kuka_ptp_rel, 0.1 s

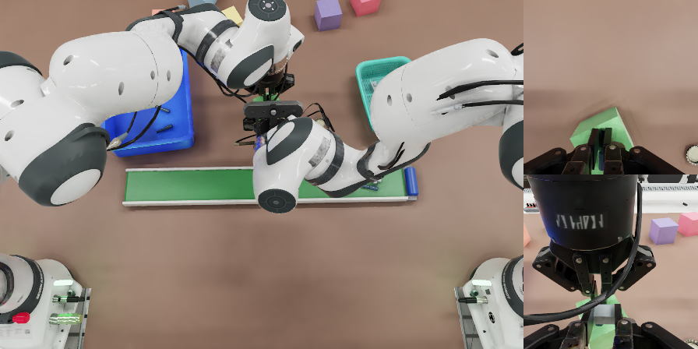R joints 42 33 23 -116 -100 121 138, 424 -8 103, 84 2 -54, 3 -100 0, 23. L joints -59 42 11 -91 -6 135 -48, 476 2 71, 6 1 -100, 3 -100 0, 8. Camera -86 0 1038, 34 2 -94, 0 -100 -2

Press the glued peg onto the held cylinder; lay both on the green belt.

R: PTP_REL {A1 -0.04, A2 0.03, A3 0.04, A4 0.02, A5 -0.05, A6 -0.02, A7 0.00}
R: GRIP(0.0)
L: GRIP(0.4)
